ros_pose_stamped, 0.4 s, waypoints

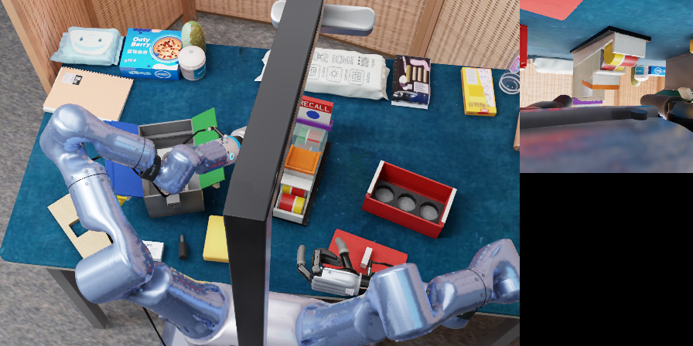R 232 -103 118, 88 32 -36, -35 93 -4, 68, tips -23 62 137, -29 148 136, -29 83 76, -47 87 73, -63 88 64. L 359 57 179, -43 -28 -86, 82 -52 -25, 47, tips 33 76 136, 38 141 134, 36 85 76, 53 87 71, 71 91 66. Camera -339 -48 1463, 48 7 -87, 15 -99 0
right_pose: {position: {x: 0.2322, y: -0.1026, z: 0.1175}, orientation: {x: -0.161, y: 0.809, z: 0.085, w: 0.559}}
right_gripper: {position: 0.0682}
right_thumb: {thumb_x: -0.0230, thumb_y: 0.0616, thumb_z: 0.1372}
right_index: {index_x: -0.0292, index_y: 0.1478, index_z: 0.1363}
right_middle: {middle_x: -0.0293, middle_y: 0.0834, middle_z: 0.0764}
right_ring: {ring_x: -0.0472, ring_y: 0.0867, ring_z: 0.0731}
right_little: {little_x: -0.0635, little_y: 0.0880, little_z: 0.0643}
left_pose: {position: {x: 0.3589, y: 0.0572, z: 0.1793}, orientation: {x: 0.829, y: 0.492, z: -0.267, w: 0.008}}
left_gripper: {position: 0.0465}
left_thumb: {thumb_x: 0.0329, thumb_y: 0.0758, thumb_z: 0.1357}
left_index: {index_x: 0.0382, index_y: 0.1411, index_z: 0.1336}
left_middle: {middle_x: 0.0358, middle_y: 0.0846, middle_z: 0.0763}
left_ring: {ring_x: 0.0530, ring_y: 0.0869, ring_z: 0.0713}
left_little: {little_x: 0.0705, little_y: 0.0910, little_z: 0.0657}

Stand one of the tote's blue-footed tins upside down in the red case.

right_pose: {position: {x: 0.2253, y: -0.0773, z: 0.1113}, orientation: {x: -0.212, y: 0.748, z: 0.107, w: 0.619}}
right_gripper: {position: 0.0651}
right_index: {index_x: -0.0292, index_y: 0.1479, index_z: 0.1363}
right_middle: {middle_x: -0.0293, middle_y: 0.0834, middle_z: 0.0763}
right_ring: {ring_x: -0.0471, ring_y: 0.0867, ring_z: 0.0730}
left_pose: {position: {x: 0.3245, y: 0.0146, z: 0.1462}, orientation: {x: 0.813, y: 0.469, z: -0.344, w: 0.000}}
left_gripper: {position: 0.0199}
left_thumb: {thumb_x: 0.0330, thumb_y: 0.0757, thumb_z: 0.1357}
left_index: {index_x: 0.0382, index_y: 0.1408, index_z: 0.1336}
